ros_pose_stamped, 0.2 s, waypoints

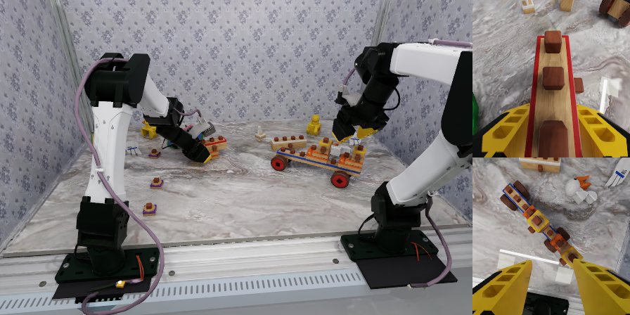R 237 -292 167, 36 8 -93, 21 -98 0, 58. L 438 108 18, 26 -66 -71, -93 -36 0, 41. Camera -441 78 510, 86 -8 -50, -9 -100 0
right_pose: {position: {x: 0.2369, y: -0.2920, z: 0.1668}, orientation: {x: -0.977, y: -0.102, z: -0.188, w: 0.021}}
right_gripper: {position: 0.0579}
left_pose: {position: {x: 0.4383, y: 0.1076, z: 0.0180}, orientation: {x: 0.761, y: -0.522, z: 0.317, w: 0.217}}
left_gripper: {position: 0.0412}

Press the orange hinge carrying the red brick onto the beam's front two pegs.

right_gripper: {position: 0.0587}
left_gripper: {position: 0.0000}
